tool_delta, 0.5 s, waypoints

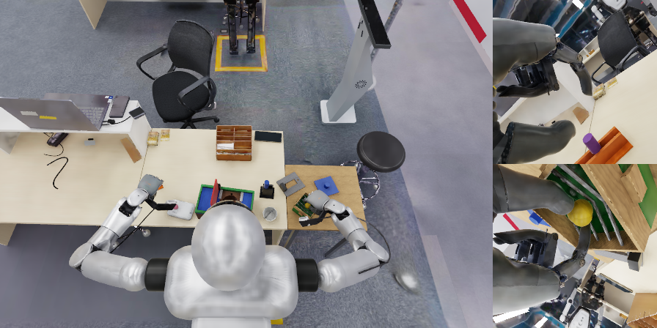R 317 1340 504, 4 99 16, -65 -9 75, 24, tips 44 128 100, 42 158 117, 15 109 55, -1 115 59, -24 114 57. L -419 1236 550, -26 90 36, -47 21 -86, 38, tips 43 -118 96, 45 -153 129, 17 -105 64, 1 -110 63, -23 -110 63. Camera 1402, 0 88 48, 100 0 0

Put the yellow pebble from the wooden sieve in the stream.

R508515462500500500476t500500501i500500500l500500500 L500500499500500500502t500500499i500502500r500500500
